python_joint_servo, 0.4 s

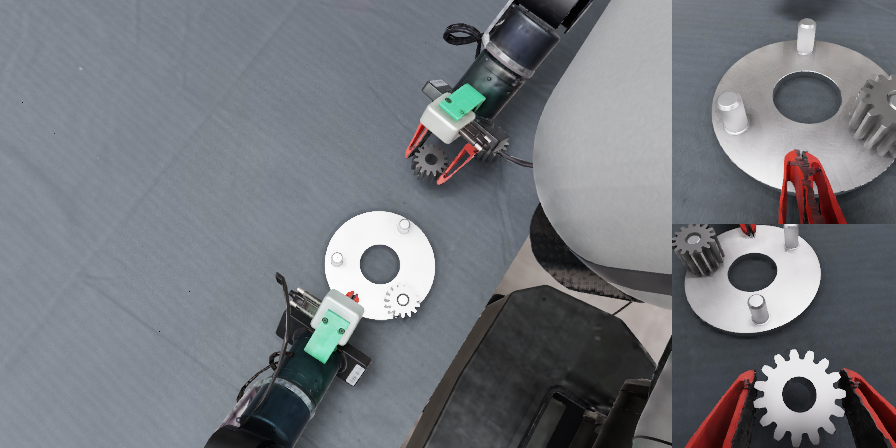R joints -3 117 -39 -50 -34 8, 241 -129 56, 15 73 -66, 98 -21 -2, 42. L joints 9 129 -55 25 19 30, 234 66 17, 1 -87 -50, -100 0 -2, 0. Camera 200 150 708, 14 -22 -96, -84 -54 0
right.servo_j([-0.050, 2.039, -0.680, -0.866, -0.588, 0.137])
right.gripper.move(0.042)
left.servo_j([0.162, 2.246, -0.967, 0.444, 0.335, 0.523])
left.gripper.move(0.000)

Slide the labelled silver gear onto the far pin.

right.servo_j([0.107, 2.450, -0.828, -0.745, -0.715, 0.144])
right.gripper.move(0.000)
left.servo_j([0.168, 2.241, -0.978, 0.426, 0.355, 0.537])
